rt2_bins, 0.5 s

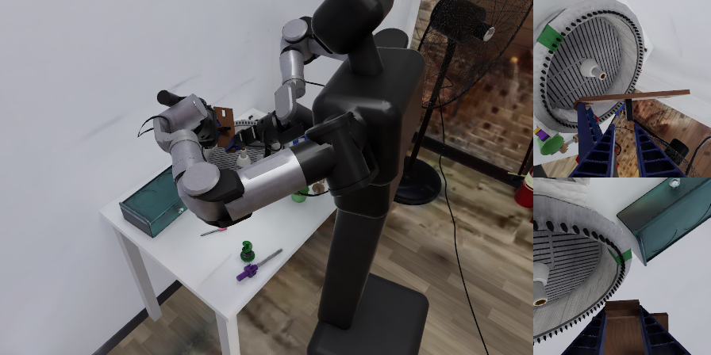R 395 -2 191, 70 11 -71, 38 79 49, 34. L 425 19 278, 15 -73 -67, 39 -58 72, 23. Camera -151 858 1044, 31 -65 -70, -90 -44 1

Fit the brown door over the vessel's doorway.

0 133 134 123 124 119 134 255 128 128 128 128 128 128 202
